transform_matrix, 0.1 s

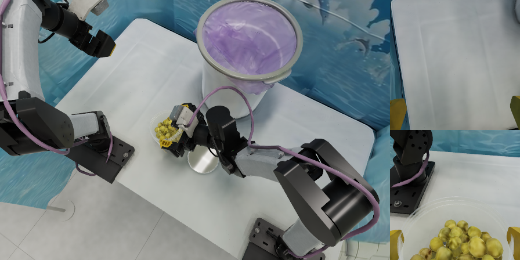R 123 126 112, -8 94 -33, 99 11 6, 93. L 198 386 258, 52 -10 -85, -18 -98 1, 94. Camera -99 -69 758, 35 18 -92, 49 -87 1
right matrix: -0.092 0.992 -0.084 0.123 0.320 0.109 0.941 0.126 0.943 0.060 -0.328 0.112; gripper: 0.093
left matrix: 0.839 -0.176 0.515 0.198 -0.144 -0.984 -0.100 0.386 0.525 0.010 -0.851 0.258; gripper: 0.094

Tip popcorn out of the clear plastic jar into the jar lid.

right matrix: -0.295 0.955 -0.033 0.123 0.284 0.120 0.951 0.100 0.913 0.271 -0.306 0.161; gripper: 0.082
left matrix: 0.839 -0.176 0.516 0.198 -0.145 -0.984 -0.100 0.386 0.525 0.009 -0.851 0.258
